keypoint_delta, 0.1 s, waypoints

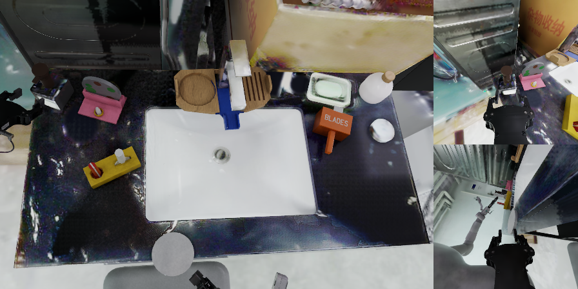R 65 828 -9, -71 2 71, 21 96 18, 34. L -333 757 371, 31 50 81, 93 1 -37, 49. Camera 1012, 12 93 35, 99 -13 0

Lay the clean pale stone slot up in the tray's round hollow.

R494511489516499515502493503 L500500500505500498497500502
